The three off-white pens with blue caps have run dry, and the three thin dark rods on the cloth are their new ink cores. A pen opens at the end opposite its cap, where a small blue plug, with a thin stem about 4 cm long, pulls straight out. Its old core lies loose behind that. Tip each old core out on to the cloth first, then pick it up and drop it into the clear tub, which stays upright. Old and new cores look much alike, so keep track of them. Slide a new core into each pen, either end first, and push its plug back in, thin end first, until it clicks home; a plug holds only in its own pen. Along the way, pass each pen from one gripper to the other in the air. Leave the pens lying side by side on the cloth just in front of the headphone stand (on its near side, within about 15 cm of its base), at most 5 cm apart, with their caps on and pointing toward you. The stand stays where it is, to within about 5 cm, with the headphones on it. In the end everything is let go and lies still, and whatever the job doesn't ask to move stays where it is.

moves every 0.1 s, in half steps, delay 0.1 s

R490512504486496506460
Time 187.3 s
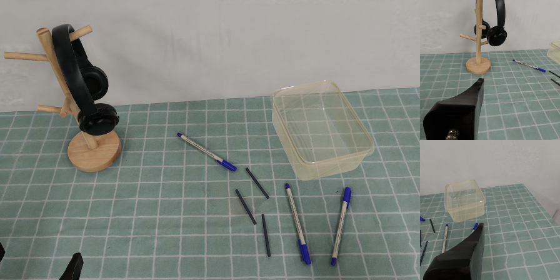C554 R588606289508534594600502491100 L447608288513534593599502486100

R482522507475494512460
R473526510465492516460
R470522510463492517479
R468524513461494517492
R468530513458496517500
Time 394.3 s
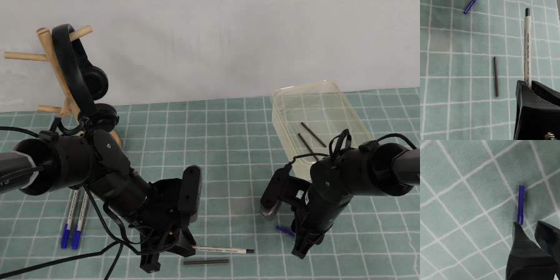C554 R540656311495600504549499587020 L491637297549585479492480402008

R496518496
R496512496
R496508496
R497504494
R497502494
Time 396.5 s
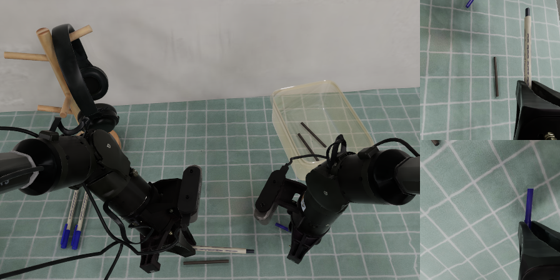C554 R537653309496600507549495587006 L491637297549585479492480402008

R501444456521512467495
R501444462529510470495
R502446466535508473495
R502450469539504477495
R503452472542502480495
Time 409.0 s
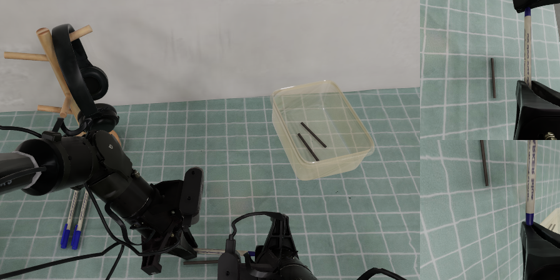C554 R519637296485579560505440580000 L492637296549584477491478403008

R510496496 L493502510
R514498497 L493504510
R516500498 L492504509
R516500498 L492504509
R516498498 L492504509
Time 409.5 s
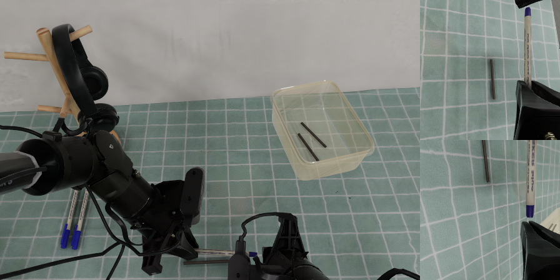C554 R521637296483579559505441580000 L492637296549584477491478403008

R514500500 L493502507
R508500500 L494502503
hold
hold
hold
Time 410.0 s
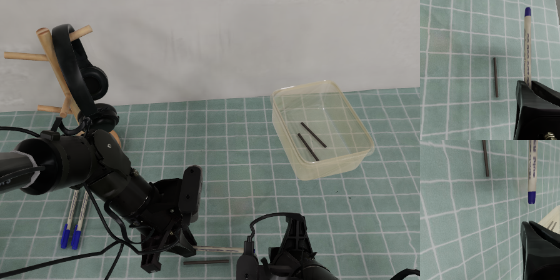C554 R523637295483579559505441580000 L492637297549584478492480402008

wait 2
R489510503494500489524 L483500506503486508494
R477520506488502477524 L466500515507474518494
R466530509480502472516 L452498520512462523494
R466534509476506471500 L449498523514458522494
R470536507467506473500 L447500523514454520494
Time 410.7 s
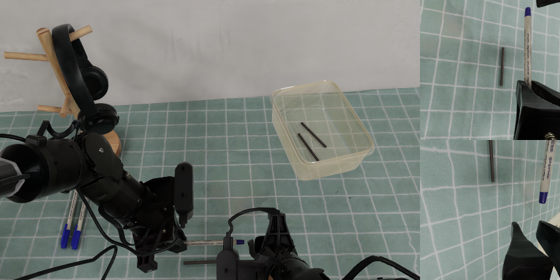C554 R518639296490584554500446584024 L487637300543590489507485401008

R470536505463506478500 L447504523513452518494
R470536502456502485500 L448506525511452517494
R469536500453500491500 L447504526513452515494
R467536499450496499500 L447508526513450513494
R466534498451494505500 L445510527513450510494
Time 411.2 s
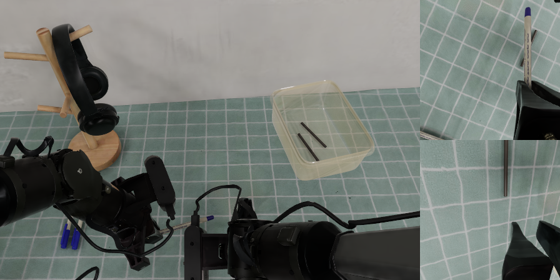C554 R512645299500594533498467594024 L478637304533594507536495407008

R466532495452494512500 L445512527513450507494
R463528495454492516500 L445510527514450506494
R473520493469494512500 L445514527513450504493
R483510492482494507500 L447516529513448501494
R491506492492498503500 L447518529513448498494
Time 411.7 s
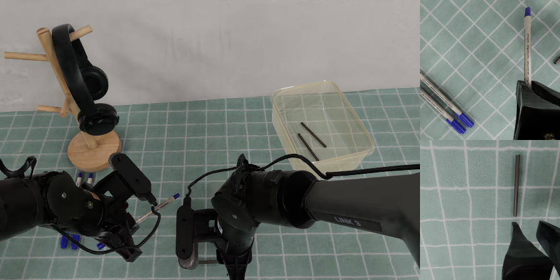C554 R506650300492600504497496600024 L466640310520594526568506427008

R493504493 L447520529513450498494
R494504494 L445524527510450496494
R496504496 L447530526508450494494
R496502496 L449534523508450491494
L449536523508450489494
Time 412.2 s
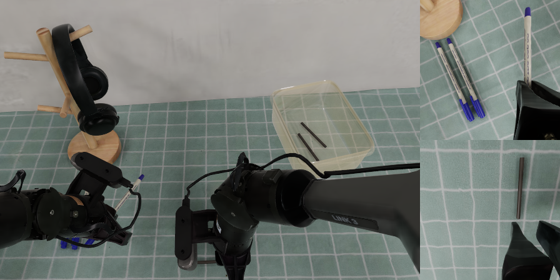C554 R505650300491600502496498600024 L456643315511592538588509453008

L454536522508456489494
L459532519506460489493
L466528515506466489494
L479520507504480493494
L483518506503484494494
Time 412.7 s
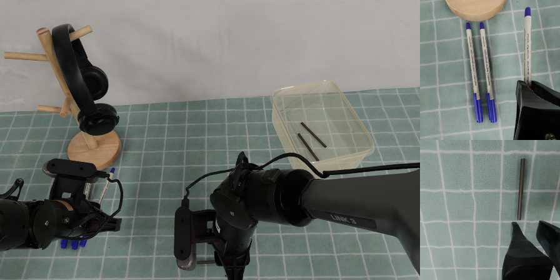C554 R505650299491600501496499600024 L446649320503589546599504484008

L484518504501486493494
L484518504501486493494
L486518503501486493494
L489518503501486496493
L489518503501486496494
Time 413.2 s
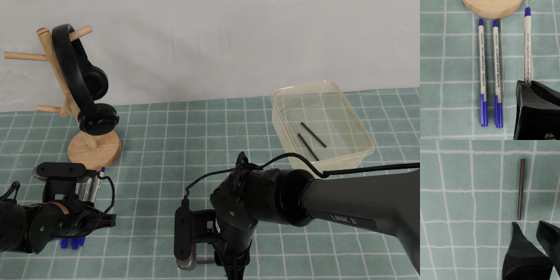C554 R505650299491600501496499600024 L443652322502588548600501493008

L487516502501486496494
L492512500500492497494
L496508499
L499508499
L500508497
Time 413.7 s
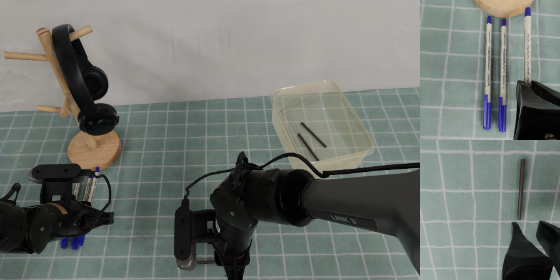C554 R505650299491600501496499600024 L441653322501588548600499499008

L500506497
L500506497
L500506497
L500504497
hold
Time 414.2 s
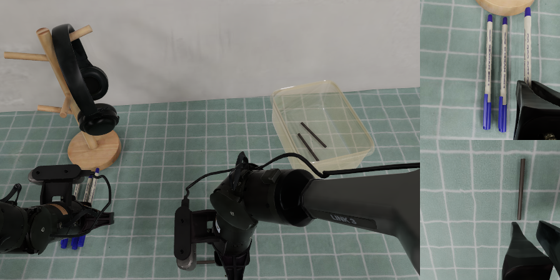C554 R505650299491600501496499600024 L441654322501588548600499500008

hold
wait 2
R496514501 L500506503
R490524502 L499512504
R487528502 L500514506
R487526502 L500510506
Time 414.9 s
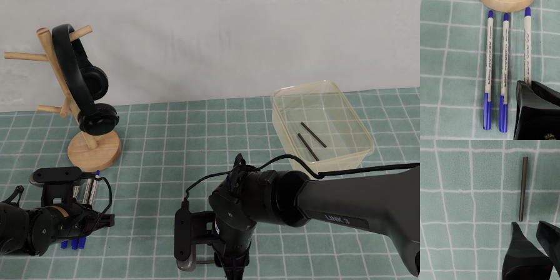C554 R505652299492600500496500600024 L441655322501588548600499500008

R486520503 L499506507
R486516503 L500508508
R487516504 L499510510
R490516504 L500512511
R490518504 L499512513
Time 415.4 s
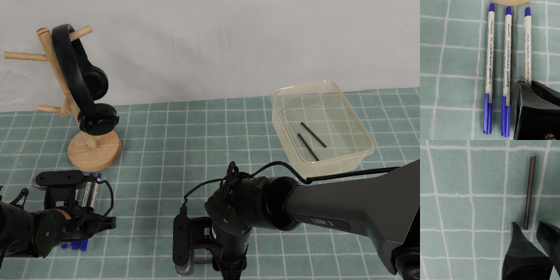C554 R504657299494600499496501600024 L441658322501588547600499500008

R490512504 L499506513
R492506503 L500500514
R492502503 L500498511
R493504501 L500498508
R493504501 L500498508
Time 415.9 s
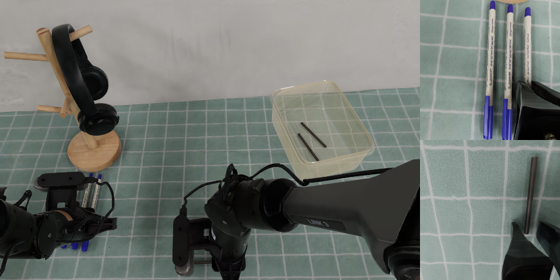C554 R504658299493600499496500600024 L441660322501588547600499500008

R494504503 L500498508
R496502501503500503476 L500498508501500501514
R497502500501500501476 L500498506501500501508
R501502499500500500490
R503502497
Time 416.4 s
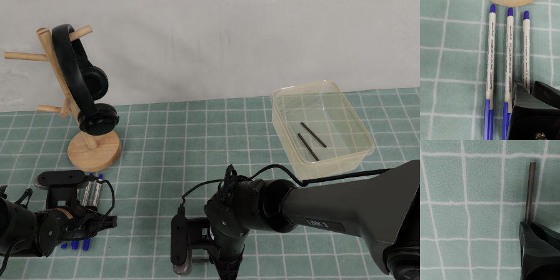C554 R503658300491600501496499600004 L441659323501588548600499500016

R504502496
R503502497
R503502497
R503502497
R503502497
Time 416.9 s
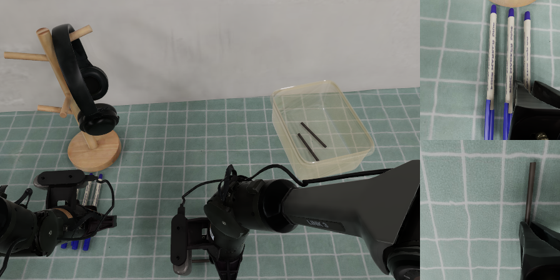C554 R503658300491600501496499600004 L441659323500588548600499501016

R503502497
R503502497
R503502497
R503502497
R503502497
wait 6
R510470507503506503497 L501474499507500499500
R520438517506512506497 L501446499514500500500
R534414545507526510497 L518422481520506500540
R545400574510538513497 L535414461521512498540
R556398588511546514497 L549414447523518497540
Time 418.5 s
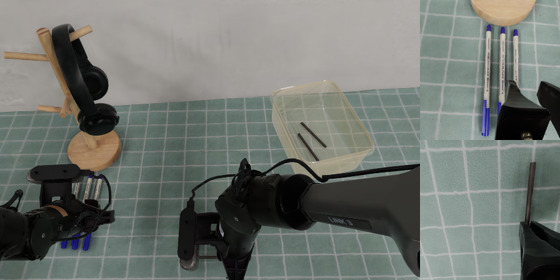C554 R507652301490599503504498600004 L443650323502583556600499499040

R562400588511550511497 L553414443525522497540
R556412580511544511497 L536446457516516498537
R552420576510540510497 L517476474507508499520
R545432566511532508497 L504496487500502500505
R546436567510532507497 L501502490
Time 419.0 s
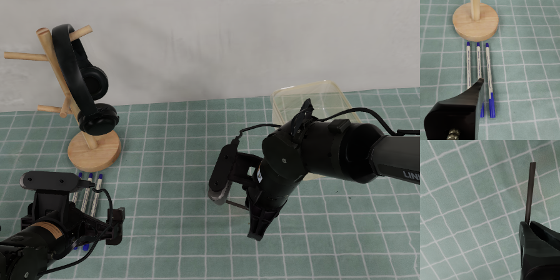C554 R517638315486599510533495594004 L450637316509575566599499489099

R546434573511534508497 L500502489
R543436570511532508497 L500502489
R546438576513532507497 L500504492
R549442579513534507497 L500504494
R547446574511530506497
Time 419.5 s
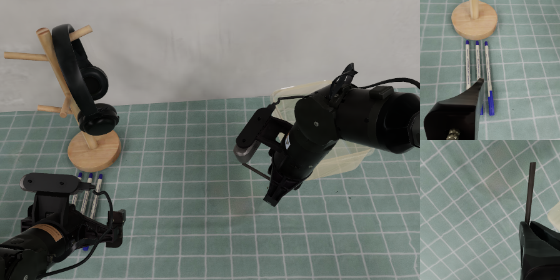C554 R527632324487598515554495584004 L450637315509575565599499488099

R550454577511532506497
R555460581510532504497
R553466580509530503497
R557476579507532501497
R562480580507532501497
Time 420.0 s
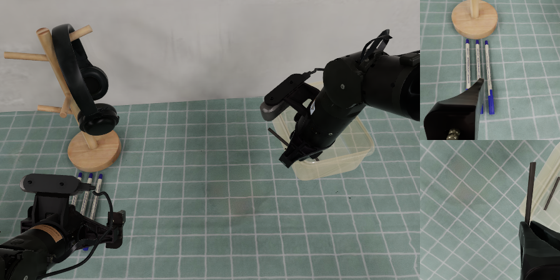C554 R538627338488597519574496567004 L450638315509576565599499488099

R562482580507532501497
R562492580504532501497
R562500580503534500497
R557502573501530499497
R547520557497528497497
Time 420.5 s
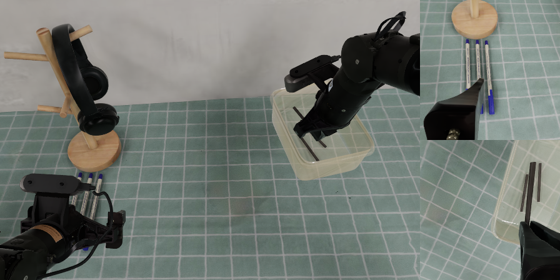C554 R548630351492598520588497548004 L450638315509576565599499488099

R534530545494524497497
R526532536494520497497
R520514528499512499497
R517506525501510499497
R516502527501508499497
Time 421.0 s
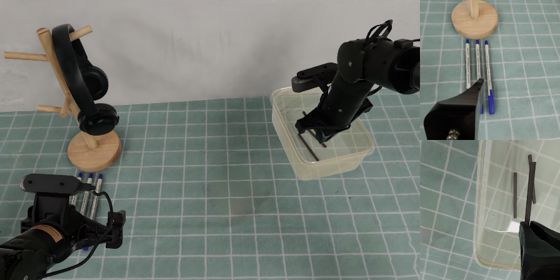C554 R553640356496599513593499536004 L450638315509576565599499488099

R513504527501508499497
R514502525501506499497
R513498524503506497497
R513494524503506497497
R512492525504506499497
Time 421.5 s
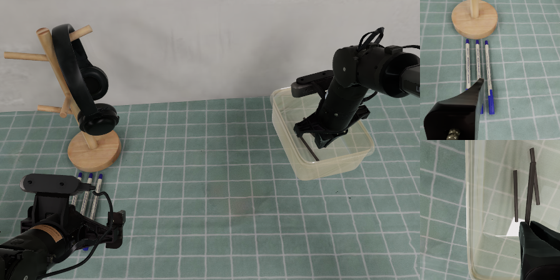C554 R553645357497600509595500531004 L450638315509576565599499488099

R512494525504504499497
R513492524504504499497
R512486523506504497497
R512480523507502499497
R510476524507500499523
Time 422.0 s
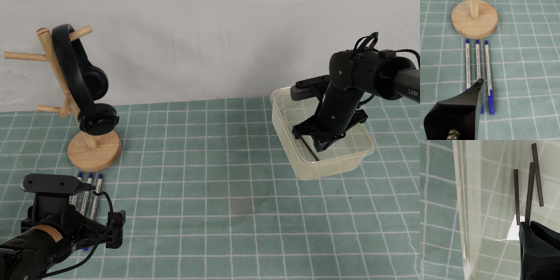C554 R554649357498600506596501528004 L450638315509576565599499488099

R510476524507500499523
R512476523507500499515
R512478523507500499500
R510482518507500499500
R507486513
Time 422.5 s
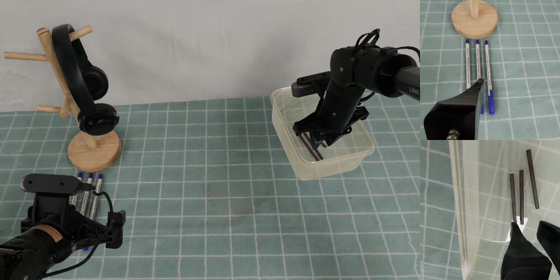C554 R554648359498600508596500528026 L450638315509576565599499488099

R503490506
R500490506
R499492504
R497494503
R500498500
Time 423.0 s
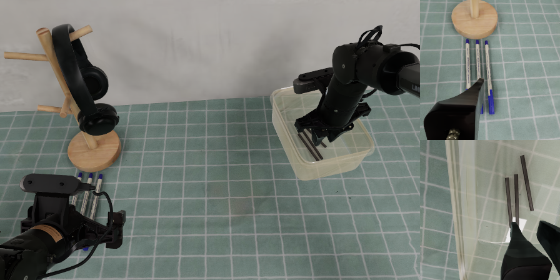C554 R555646360498600509596499528026 L450638315509576565599499488099

hold
hold
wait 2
R500474497504500501500
R501444499509500503500
R501424499513500504500
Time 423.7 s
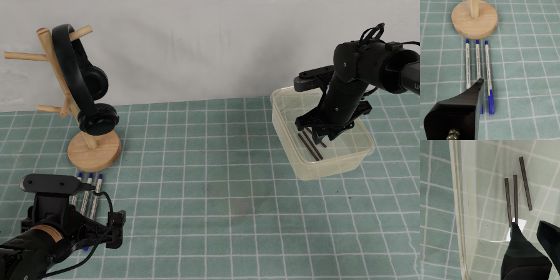C554 R555645360498599510596499528026 L450638315509576565599499488099

R501418499514500503500
R504418479511500503540
R507416462509500503540
R515422433506500503540
R520428416503502500540
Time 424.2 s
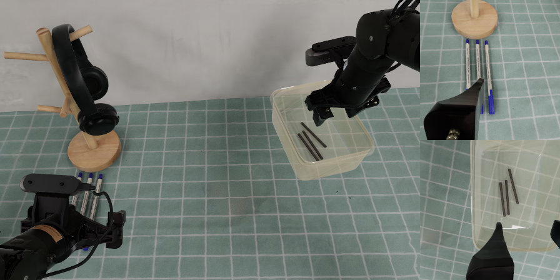C554 R556625357495598521596499527066 L450638315509576565599499488099

R519462421497500500527
R513488438494500500510
R511508452493500499500
R508512463493500499500
R505510472
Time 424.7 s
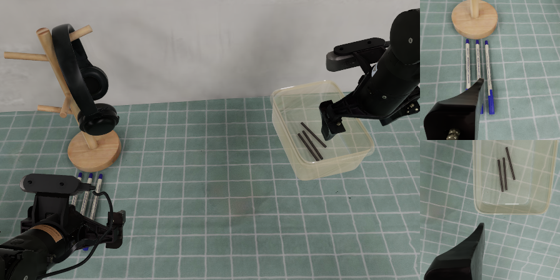C554 R559617344496598520596498527099 L450638315509576565599499488099

R503506477496500499500
R503506480
R503506483
R503508480496500499500
R501508484
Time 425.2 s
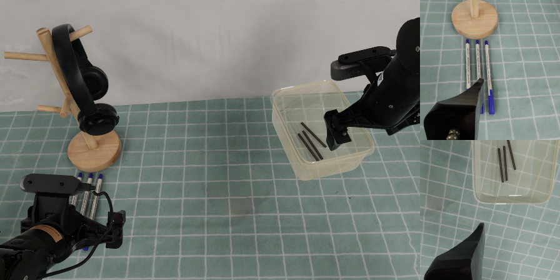C554 R560617339497598518596498527099 L450638315509576565599499488099

R500506489
R499506493
R497506494
R497506494
R499506496
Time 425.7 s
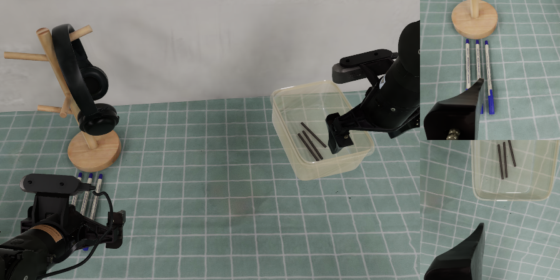C554 R561618338497599517596498527099 L450638315509576565599499488099

R497504497
hold
hold
hold
hold
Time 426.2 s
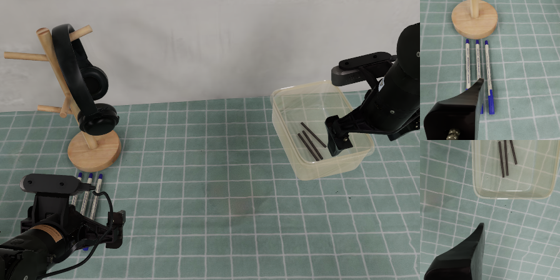C554 R560618337497599516596498527099 L450638315509576565599499488099

hold
hold
hold
hold
hold
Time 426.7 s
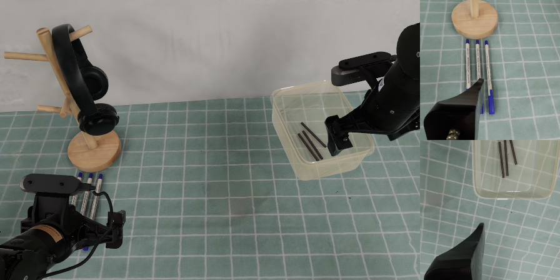C554 R560618337497599516596498527099 L450638315509576565599499488099

hold
hold
hold
hold
hold
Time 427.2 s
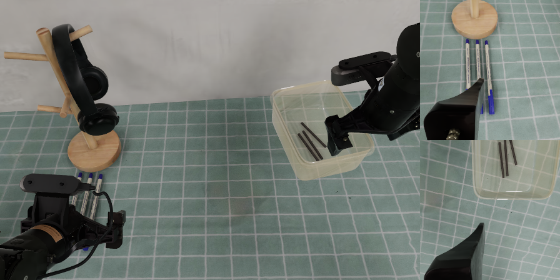C554 R560618337497599517596498527099 L450638315509576565599499488099

done
